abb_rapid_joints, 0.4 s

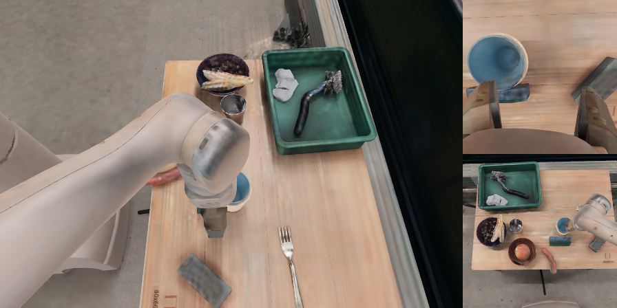R joints -27 37 63 95 -41 68 -126, 489 -147 141, 8 -1 -100, -8 -100 0, 105. Camera 502 -329 754, 4 45 -89, 100 -7 0
MoveAbsJ [-26.5,37.0,63.2,95.4,-40.6,67.6,-126.2], vmax, fine, tool0;
g_MoveTo 105.2;

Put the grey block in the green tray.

MoveAbsJ [-28.2,36.1,63.5,97.3,-41.7,65.7,-121.3], vmax, fine, tool0;
g_MoveTo 106.3;
